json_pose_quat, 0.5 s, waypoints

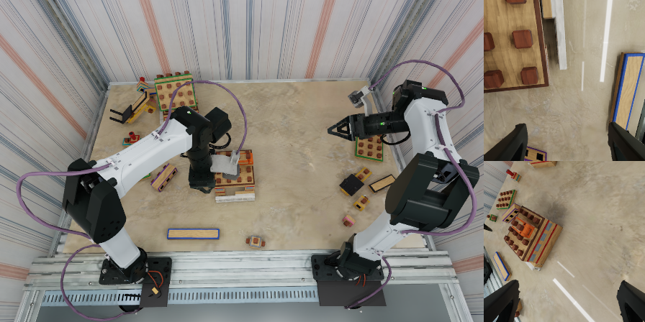R 341 -278 216, 27 76 -59, 50 -63 -59, 69. L 222 95 138, -11 -4 -99, -99 0 11, 59. Camera -113 -6 845, 49 0 -87, -2 -100 -1
{"right": {"position": [0.341, -0.278, 0.216], "rotation": [0.388, -0.873, -0.181, -0.235], "gripper": 0.069}, "left": {"position": [0.222, 0.095, 0.138], "rotation": [0.055, 0.708, -0.704, -0.024], "gripper": 0.059}}

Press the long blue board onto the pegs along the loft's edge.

{"right": {"position": [0.340, -0.278, 0.216], "gripper": 0.070}, "left": {"position": [0.118, 0.202, 0.079], "rotation": [-0.002, 0.701, -0.713, -0.001]}}
